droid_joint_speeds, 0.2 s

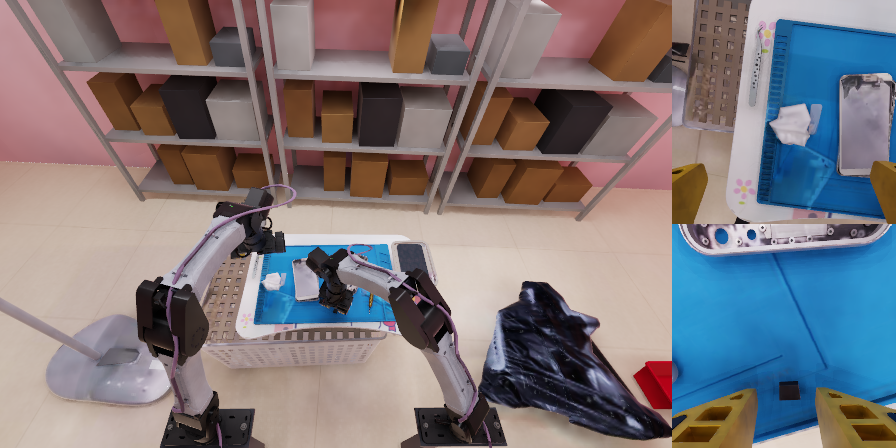R joints 44 131 103 -61 0 67, 312 -3 24, 0 1 -100, -39 -92 -1, 33. L joints -16 108 102 -66 -8 -24, 412 220 186, 32 5 -95, 17 -99 0, 94. Camera -103 13 897, 66 -2 -75, -1 -100 2

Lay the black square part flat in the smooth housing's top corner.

[0.00, 0.05, -0.02, 0.04, -0.01, 0.00, 0.63, 0.00, 0.00, 0.00, 0.00, -0.01, 0.00, 0.00]
